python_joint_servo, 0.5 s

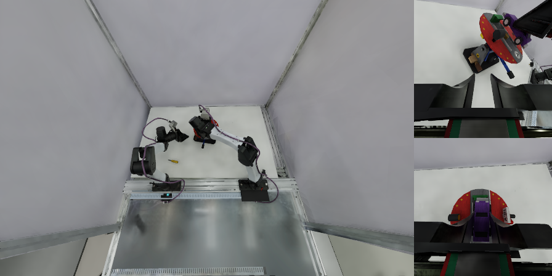R joints 52 117 104 -34 51 37, 405 20 198, 87 -14 -47, -14 -99 4, 38. L joints 3 92 36 30 54 -9, 357 179 116, 56 -79 -25, -62 -61 49, 37. Camera -146 2 970, 49 1 -87, -1 -100 -2
right.servo_j([0.905, 2.047, 1.812, -0.599, 0.886, 0.653])
right.gripper.move(0.038)
left.servo_j([0.045, 1.604, 0.622, 0.525, 0.940, -0.156])
left.gripper.move(0.037)

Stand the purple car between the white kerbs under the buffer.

right.servo_j([0.917, 2.089, 1.826, -0.613, 0.887, 0.537])
right.gripper.move(0.000)
left.gripper.move(0.038)
